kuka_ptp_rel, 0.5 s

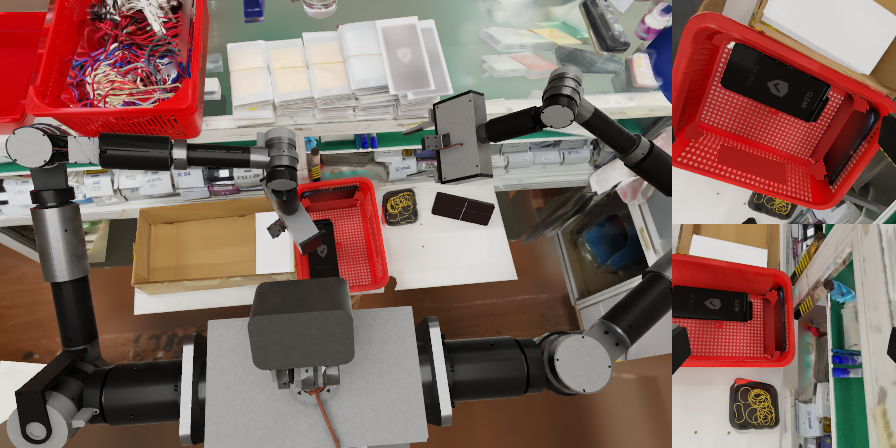R joints 5 34 21 -114 111 69 -37, 420 -209 422, 21 65 -73, 96 2 29, 81. L joints -32 91 14 -97 63 -75 -28, 322 37 291, 7 1 -100, 88 47 7, 82. Camera -33 -34 1250, 36 -2 -93, -7 -100 -1

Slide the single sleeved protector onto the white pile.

R: PTP_REL {A1 12.56, A2 8.08, A3 -1.16, A4 6.98, A5 -8.20, A6 10.63, A7 1.46}
R: GRIP(81.6)
